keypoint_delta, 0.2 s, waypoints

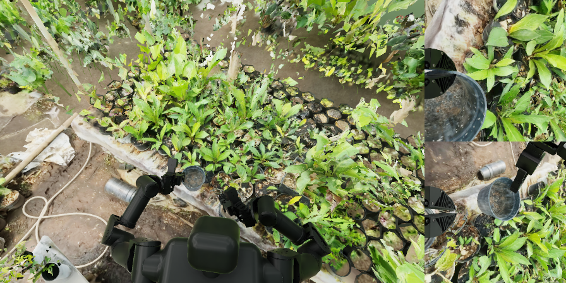R 59 1195 449, -44 66 60, 80 -1 59, 4. L -171 1283 626, 25 76 60, 96 -10 -26, 3. Camera 1504, 1 83 56, 100 -1 0

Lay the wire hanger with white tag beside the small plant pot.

R515504481508499508502499502 L484503503491501502499500498
